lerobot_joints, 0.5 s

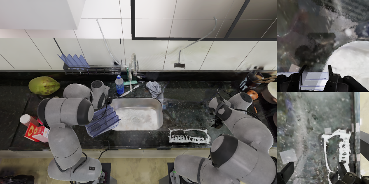R joints -10 -16 -27 -153 -1 136 62, 328 -520 160, 2 12 -99, -99 14 0, 88. L joints -3 20 -2 -138 5 159 -33, 501 266 22, 4 1 -100, 40 -92 0, 45. Camera -103 9 1257, 52 -1 -86, 0 -100 1
{"right_j1.pos": -10.0, "right_j2.pos": -15.7, "right_j3.pos": -26.7, "right_j4.pos": -153.5, "right_j5.pos": -0.7, "right_j6.pos": 136.2, "right_j7.pos": 62.2, "right_grip.pos": 100, "left_j1.pos": -2.5, "left_j2.pos": 20.0, "left_j3.pos": -2.3, "left_j4.pos": -137.8, "left_j5.pos": 4.7, "left_j6.pos": 159.5, "left_j7.pos": -33.4, "left_grip.pos": 51}

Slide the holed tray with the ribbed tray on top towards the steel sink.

{"right_j1.pos": -10.0, "right_j2.pos": -15.7, "right_j3.pos": -26.7, "right_j4.pos": -153.5, "right_j5.pos": -0.7, "right_j6.pos": 136.2, "right_j7.pos": 62.2, "right_grip.pos": 100, "left_j1.pos": -2.6, "left_j2.pos": 20.1, "left_j3.pos": -2.1, "left_j4.pos": -137.5, "left_j5.pos": 4.6, "left_j6.pos": 159.0, "left_j7.pos": -33.5, "left_grip.pos": 56}
